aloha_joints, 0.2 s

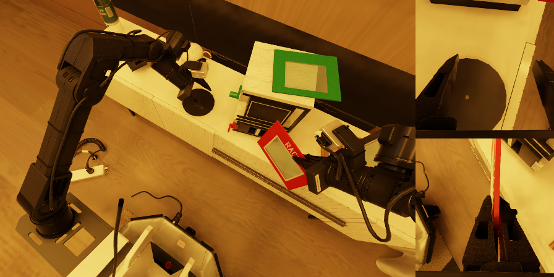R joints 17 93 -93 37 24 -39, 406 -147 485, 24 60 -76, 87 -48 -10, 4. L joints -4 119 -111 35 -42 60, 496 184 365, 20 -72 -66, -95 -31 5, 72. Camera 183 -33 919, 32 21 -92, 54 -84 0
[-0.074, 2.069, -1.932, 0.607, -0.740, 1.050, 0.71, 0.300, 1.623, -1.625, 0.653, 0.424, -0.685, 0.04]

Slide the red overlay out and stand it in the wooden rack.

[-0.103, 2.118, -1.994, 0.585, -0.633, 0.952, 0.71, 0.204, 1.579, -1.603, 0.644, 0.442, -0.641, 0.00]
